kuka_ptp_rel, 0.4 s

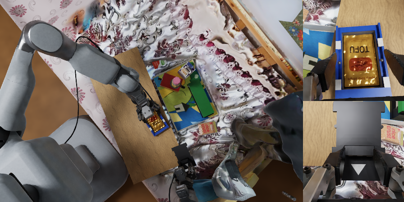R joints 24 -1 -82 112 26 -13 -36, 401 -315 194, 38 35 -86, 92 -24 31, 40. L joints 148 62 -80 -93 -67 5 26, 413 -65 165, -7 -63 -77, -99 11 0, 66. Camera 438 -45 1390, 2 5 -100, 78 -63 -1

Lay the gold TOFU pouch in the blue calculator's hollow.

R: GRIP(0.0)
L: PTP_REL {A1 -3.11, A2 -2.05, A3 2.09, A4 -1.28, A5 1.27, A6 2.38, A7 1.81}
L: GRIP(67.3)
